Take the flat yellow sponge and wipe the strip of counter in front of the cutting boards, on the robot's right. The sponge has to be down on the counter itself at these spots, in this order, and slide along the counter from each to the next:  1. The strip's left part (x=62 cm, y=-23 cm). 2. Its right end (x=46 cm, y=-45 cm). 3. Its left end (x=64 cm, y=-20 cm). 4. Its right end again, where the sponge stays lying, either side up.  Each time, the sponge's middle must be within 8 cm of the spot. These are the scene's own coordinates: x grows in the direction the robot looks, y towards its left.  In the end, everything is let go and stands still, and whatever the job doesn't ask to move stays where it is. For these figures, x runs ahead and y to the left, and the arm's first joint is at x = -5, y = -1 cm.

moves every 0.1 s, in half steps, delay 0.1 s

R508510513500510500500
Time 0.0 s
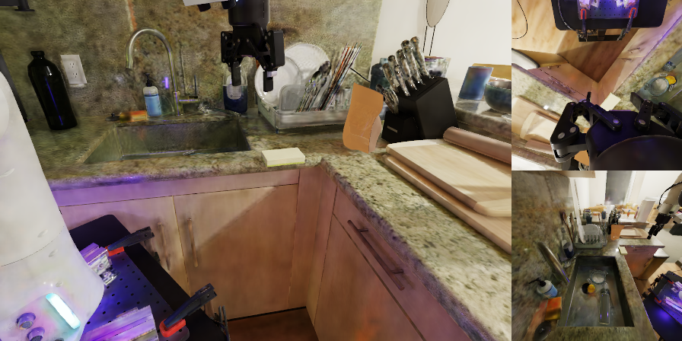C527 R499528390502600501431501572089e411430312

R516520527500518500500
R530534550500524500500
R541544568500526502500
R543546572500524502500
R548548579500524502500
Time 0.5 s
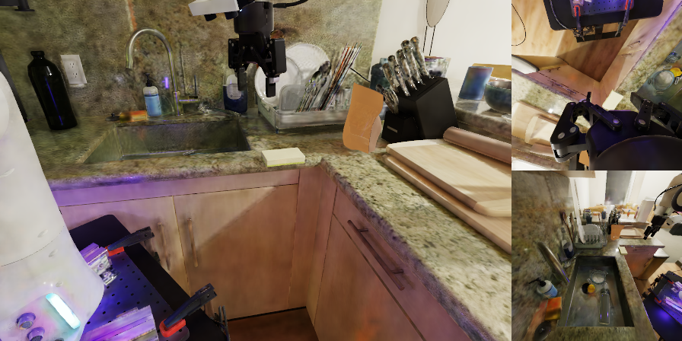C527 R501531394503600501437501578089e415430316

R549550583502526502500
R549548585502526502500
R551550586502524502500
R550552588502524502500
R549552585502524502500
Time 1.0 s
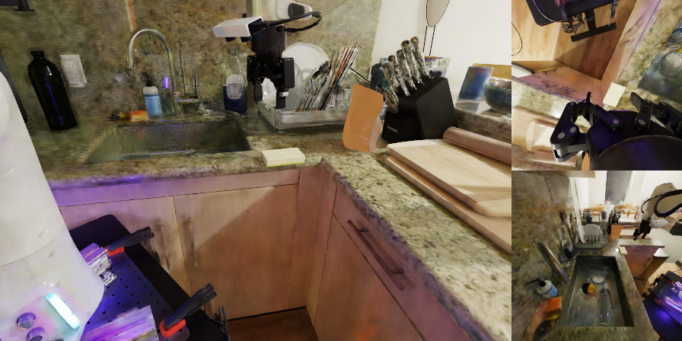C527 R510541408502600499449502586089e428431330

R547556583502526502500
R547560583502526502500
R543560580502524502500
R537564571502524502500
R531562560502522502500
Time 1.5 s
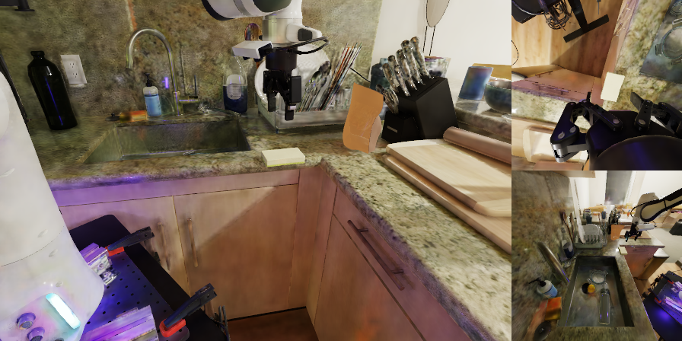C527 R518552420501600499462501592089e440436342

R522556548502518500500
R517546541504516501500
R512536535504514501500
R508522526502510500500
R505518521502512500500
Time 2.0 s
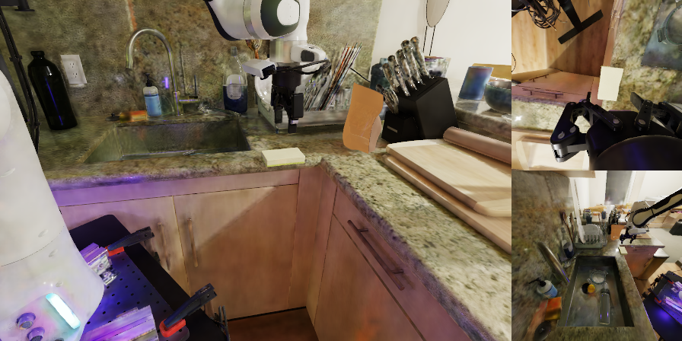C527 R521562426500600499470501595089e448441350

R501516516502512500500
R500516514502514500500
R500518512504514501500
R500520512504514501500
R500520512502514500500
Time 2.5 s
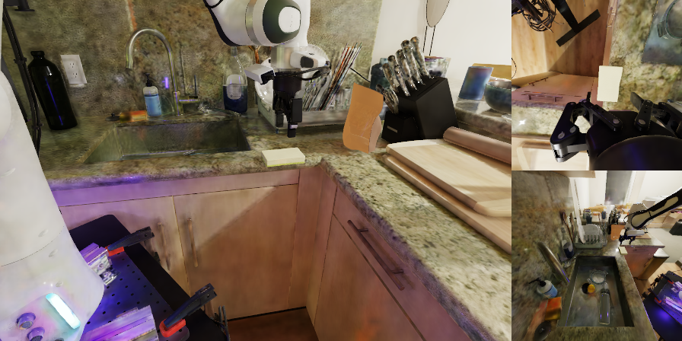C527 R522565427500600499476501597089e449442352

R500516510502512500500
R500508510502508498500
R502504511502506498500
R501500508
R501500508
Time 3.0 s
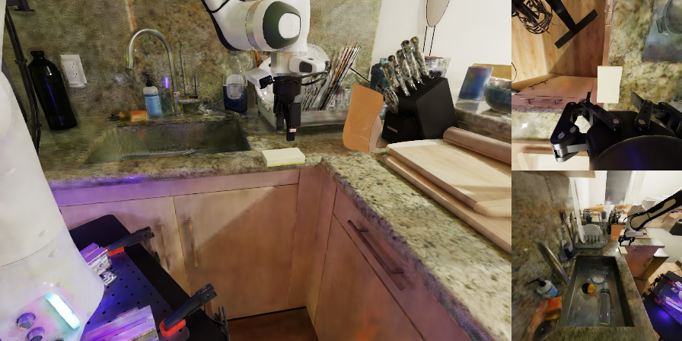C527 R522567427500600499479501598089e450443353

R501500506
R501500506
R499500504
hold
hold
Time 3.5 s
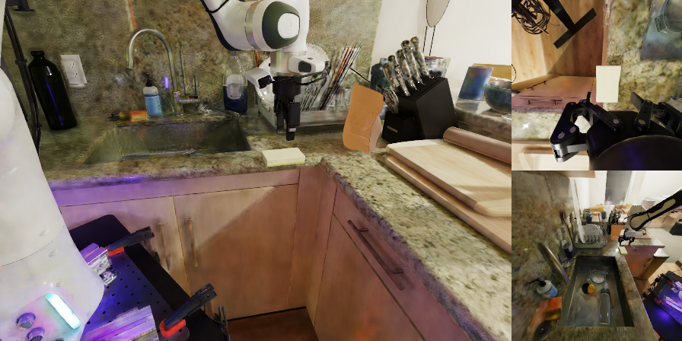C527 R522567428500600500481500598089e450443353

hold
hold
R496516499502498502500
R492532499
R492550499
R492556497
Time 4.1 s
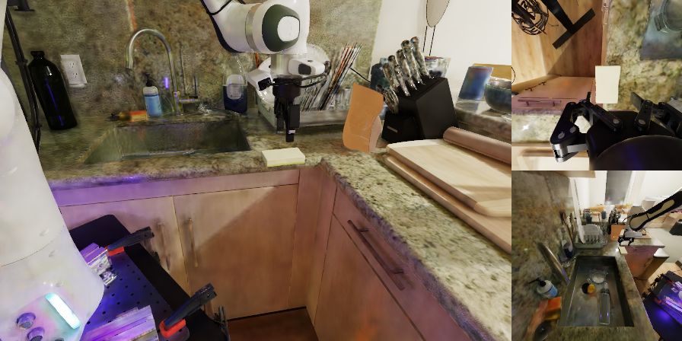C527 R522569429500600500482500598089e451444354

R491554494
R489546494
R489532494
R489524494
R489518494
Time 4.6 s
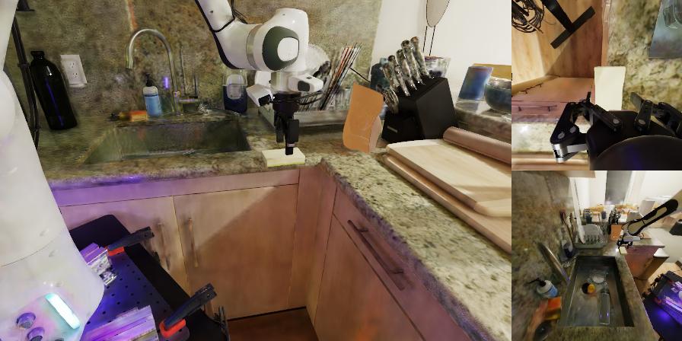C527 R522578429499600500482500598089e454447357

R491516492
R489518492
R489520492
R489518492
R489512492500494500460
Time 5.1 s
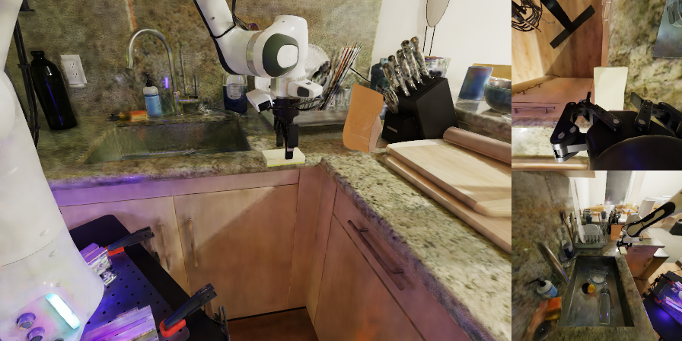C527 R522582429500600500482500598089e455449359

R489506492500494500460
R491502492500494500460
R491500492500496500460
R491498490500496500460
R491500490500496500460
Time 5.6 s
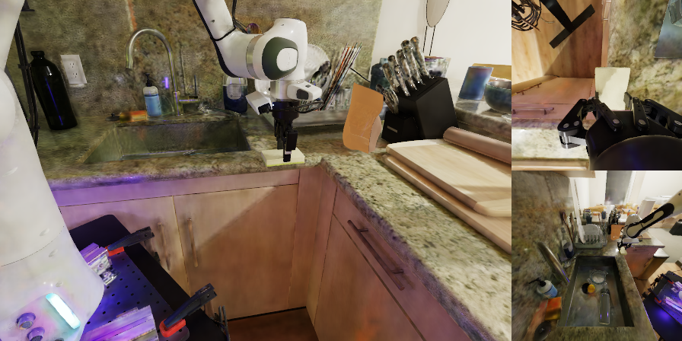C527 R522583429500600500482500598058e455449359

R491498490500496500460
R491498490500498500460
R491496490
R493496493
R495496495
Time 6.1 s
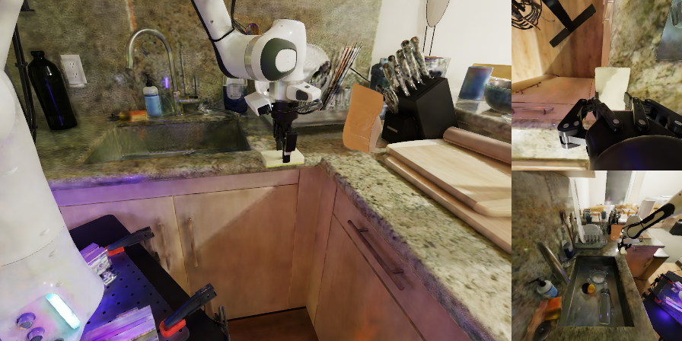C527 R521583429500600500480500598058e455449359

hold
hold
R504498503
R504498503
R504498503
R504498503
R504498503
R504498503
R504500503
R504500503
R504500503
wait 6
R504480501
R504462501
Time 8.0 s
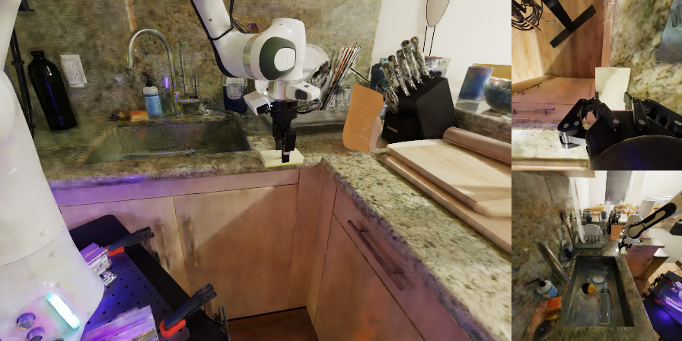C527 R520583428500600501480499598058e454448358

R527434486
R546412467
R563422452
R573440441495502503490
R575462440495502505490
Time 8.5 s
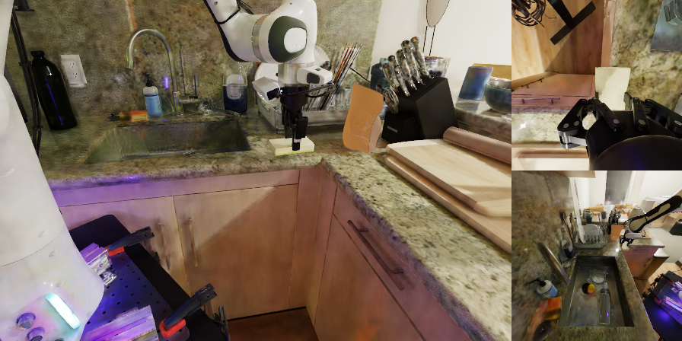C527 R529572425502600502481498598058e454445354

R548484457495500505490
R549494464495500505490
R554502467497500506490
R567504463497500506490
R554508470497500506490
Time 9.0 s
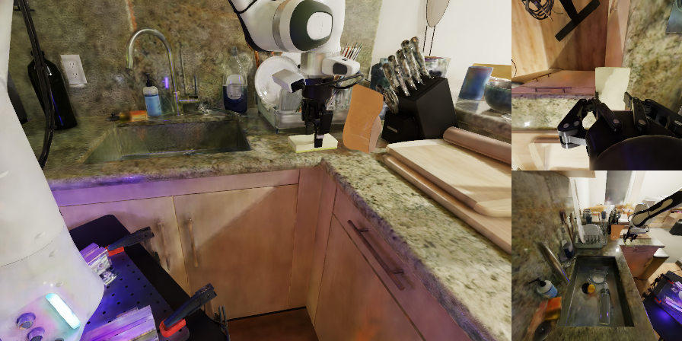C527 R540567417502600501482499598058e456445351

R558512469497500508490
R562512470497500508490
R570512467499500508490
R555512477499500508490
R557518475499500506490
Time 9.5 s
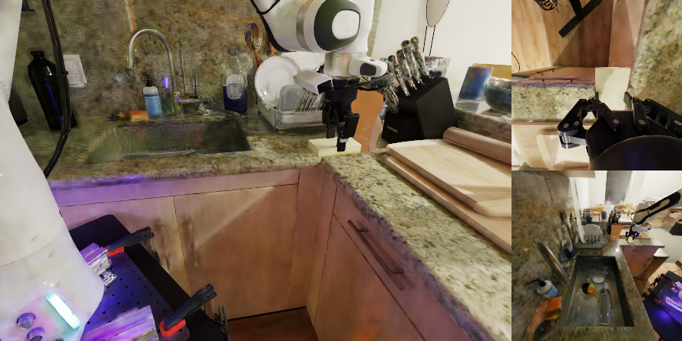C527 R554567409502600500483500598058e462449350

R561524474499500506490
R570528469499502506490
R553526476499502508490
R546538481499500508490
R537546488499498508490
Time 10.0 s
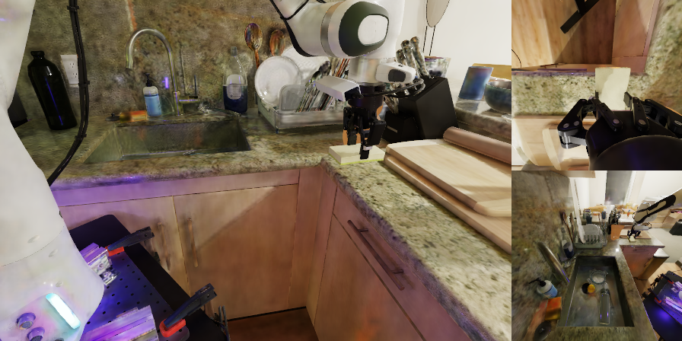C527 R565569402503600500484500599058e468453350

R534550491499498506490
R530550491499500506490
R527544494
R518538499
R512534504
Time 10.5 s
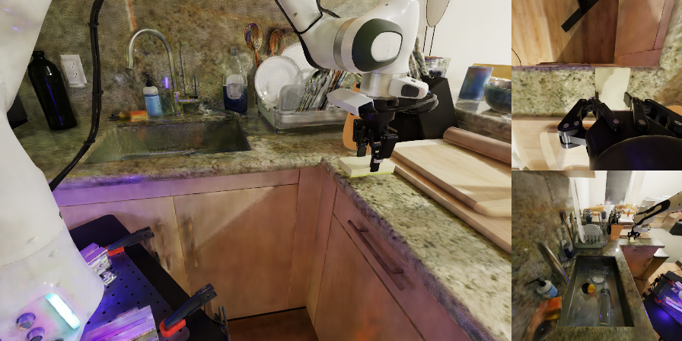C527 R571576399501600499484501599058e473458351

R507532505
R505530507
R505530507
R507530507
R507526507
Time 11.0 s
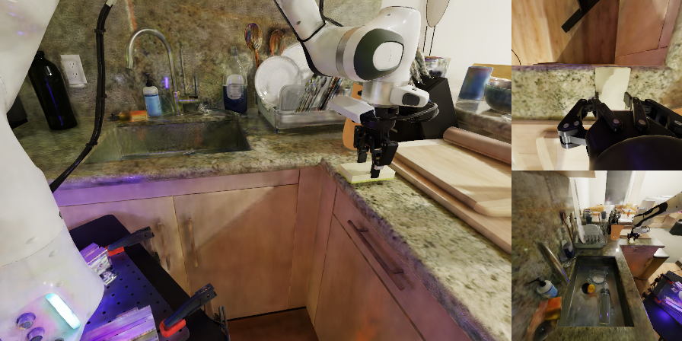C527 R571580398500600499484501599058e475461352

R507522507
R507516505
R505512505
R505512505
R505512507
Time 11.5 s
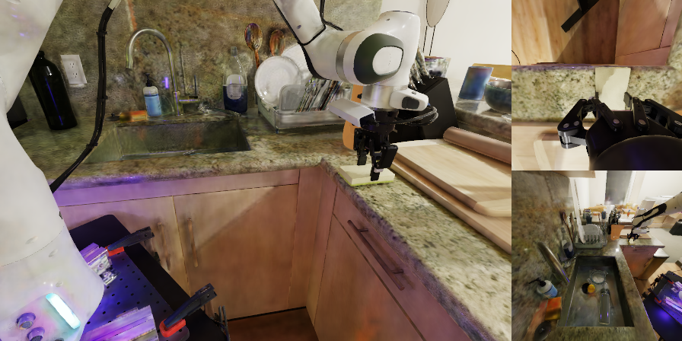C527 R572582398500600499484501599058e476462352

R505510505
R503508505
R501504504
hold
hold
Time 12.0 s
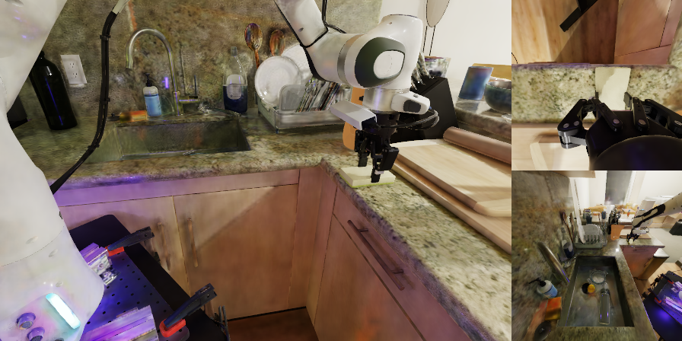C527 R572583399500600500484500599058e476463353

hold
hold
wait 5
R501504484
R503510472
R505512444
